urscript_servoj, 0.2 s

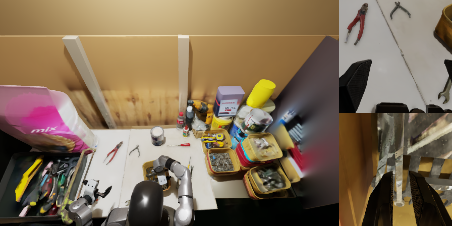R joints -96 -18 102 35 -19 -50 52, 269 -15 46, 0 -6 -100, -34 94 -5, 16. L joints 23 39 73 -46 -19 72 -79, 160 291 187, 76 -27 -59, -31 -95 4, 82. Camera -50 -61 1051, 66 0 -75, 3 -100 2
servoj([-1.6827, -0.3164, 1.7719, 0.6154, -0.3282, -0.8676, 0.9043]) # right
rq_move(204) # right
servoj([0.3958, 0.6759, 1.2798, -0.8022, -0.3251, 1.2483, -1.3831]) # left
rq_move(0) # left

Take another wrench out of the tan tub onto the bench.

servoj([-1.6624, -0.2965, 1.7810, 0.6443, -0.3601, -0.8655, 0.8789]) # right
rq_move(206) # right
